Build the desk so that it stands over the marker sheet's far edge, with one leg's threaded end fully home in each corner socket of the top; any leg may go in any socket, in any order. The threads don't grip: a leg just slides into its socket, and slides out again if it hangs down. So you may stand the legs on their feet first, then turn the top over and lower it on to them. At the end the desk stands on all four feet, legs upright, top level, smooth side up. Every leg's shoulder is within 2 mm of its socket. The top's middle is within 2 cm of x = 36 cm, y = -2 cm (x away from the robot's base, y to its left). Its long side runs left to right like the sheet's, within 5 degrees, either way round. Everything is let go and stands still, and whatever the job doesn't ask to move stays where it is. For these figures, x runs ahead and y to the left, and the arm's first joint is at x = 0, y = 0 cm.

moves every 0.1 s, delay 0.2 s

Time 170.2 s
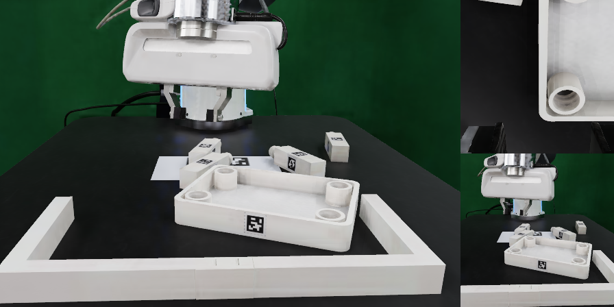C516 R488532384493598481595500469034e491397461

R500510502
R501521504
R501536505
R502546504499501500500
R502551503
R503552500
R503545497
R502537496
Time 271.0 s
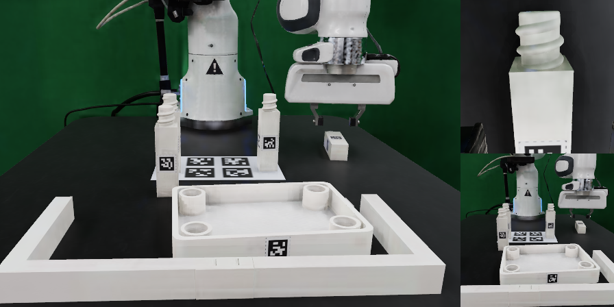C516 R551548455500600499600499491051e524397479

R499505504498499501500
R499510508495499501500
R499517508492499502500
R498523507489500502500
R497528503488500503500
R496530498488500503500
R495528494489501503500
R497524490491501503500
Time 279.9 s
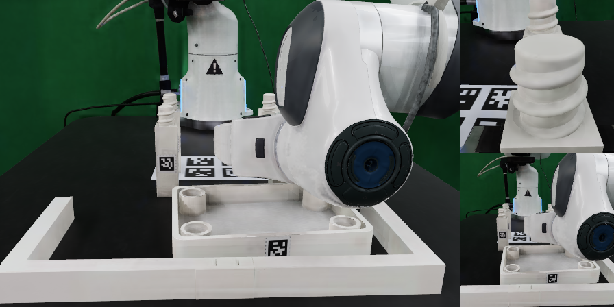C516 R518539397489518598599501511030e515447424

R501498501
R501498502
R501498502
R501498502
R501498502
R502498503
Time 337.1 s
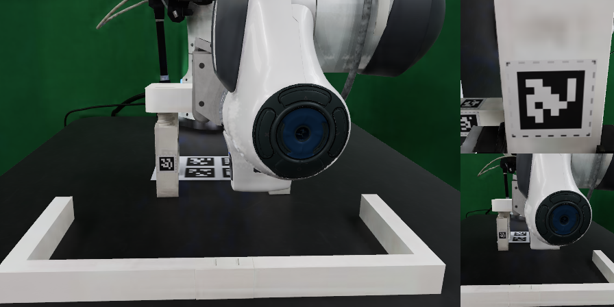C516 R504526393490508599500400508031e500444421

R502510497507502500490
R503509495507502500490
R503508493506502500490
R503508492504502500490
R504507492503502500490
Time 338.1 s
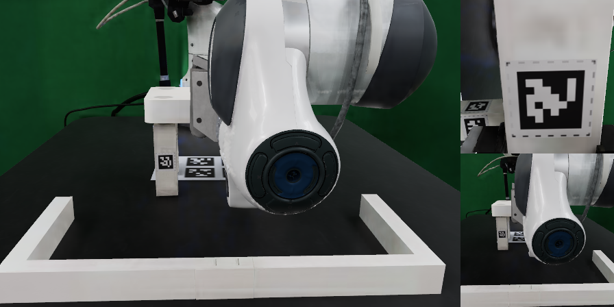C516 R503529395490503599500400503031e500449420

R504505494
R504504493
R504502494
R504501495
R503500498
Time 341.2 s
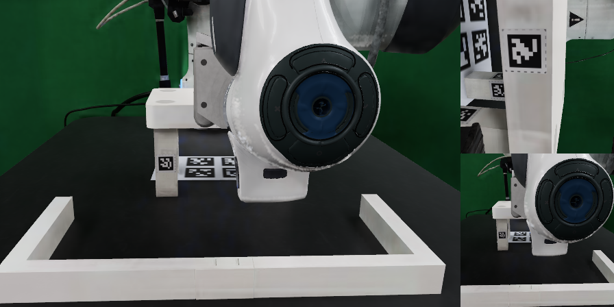C516 R506526379492519598498402518053e500454419

R500500498
R500501498
R500502498
R499502499
R499502500
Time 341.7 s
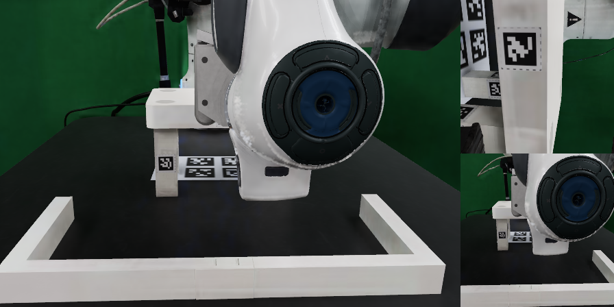C516 R506525379492518598498402518053e500455419

hold
hold
R499498500
R500498500
hold
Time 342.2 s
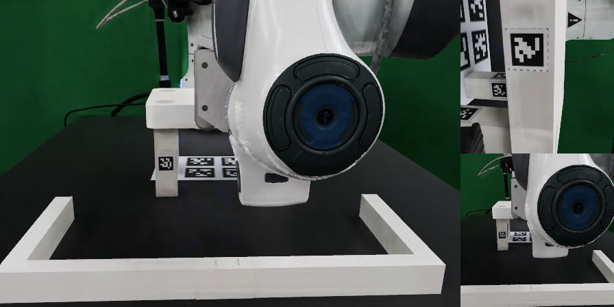C516 R506526379492517598498401517053e500456418

hold
hold
hold
hold
hold
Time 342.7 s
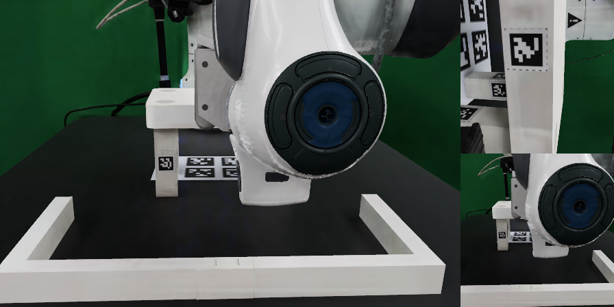C516 R506526378492517598498402517053e500456418

hold
hold
hold
hold
hold
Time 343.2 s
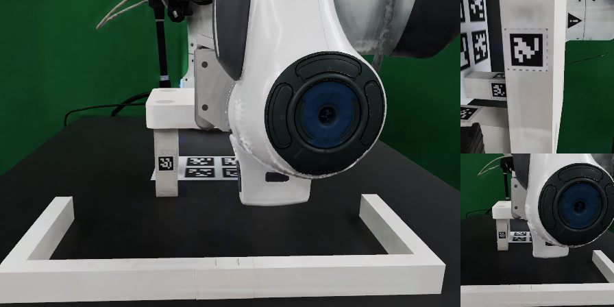C516 R506526378492517598498402517053e500456418

hold
hold
hold
hold
hold
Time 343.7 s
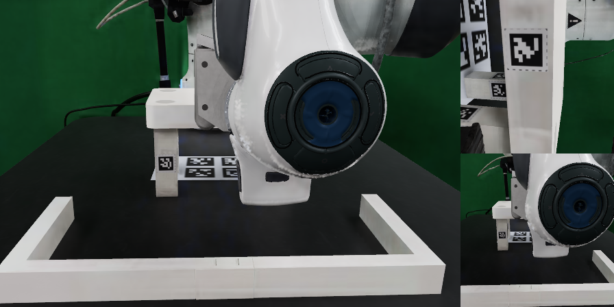C516 R506526378492517598498402517053e500456418

done
